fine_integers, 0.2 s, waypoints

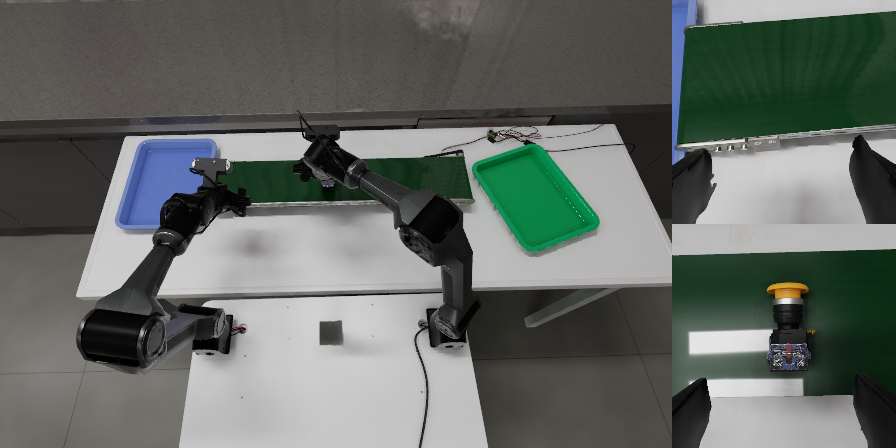R 358 4 169, 42 0 -91, -1 -100 -1, 75. L 292 239 181, 62 -5 -79, -9 -100 -1, 69. Camera -189 -20 946, 46 0 -89, -3 -100 -1
35764,411,16862,-30639,145,-6694,7467,29245,23910,18060,29428,-1340,10211,6852

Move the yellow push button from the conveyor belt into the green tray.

36050,319,15816,-30685,86,-6662,7392,29245,23910,18060,29428,-1340,10211,7032
